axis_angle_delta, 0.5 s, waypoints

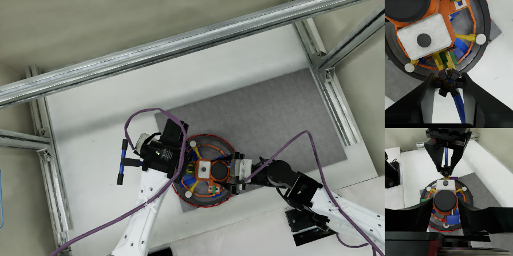R 232 -13 151, 38 89 -27, 92 -38 3, 62. L 271 89 150, 1 -1 -100, -72 69 -1, 39. Camera 233 70 956, 18 -5 -98, -28 -96 0

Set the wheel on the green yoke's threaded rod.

right position: 0.0 0.0 0.0; rotation: -0.69 0.72 -0.10 0.3; gripper: 2.1
left position: 0.1 0.0 -0.3; rotation: 0.10 0.00 -0.99 5.7; gripper: 0.0
